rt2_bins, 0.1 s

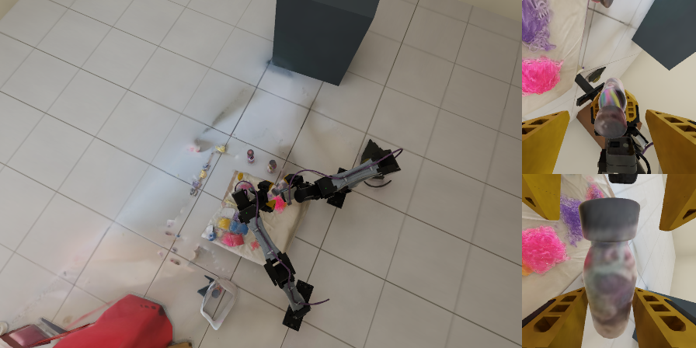R 273 -186 110, 74 -9 -67, 53 -54 66, 49. L 320 -115 126, -40 -80 -44, 42 -59 69, 92. Camera 292 104 1285, 10 -24 -97, -92 -40 1

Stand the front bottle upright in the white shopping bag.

0 128 128 128 128 128 128 235 128 128 128 128 127 127 1
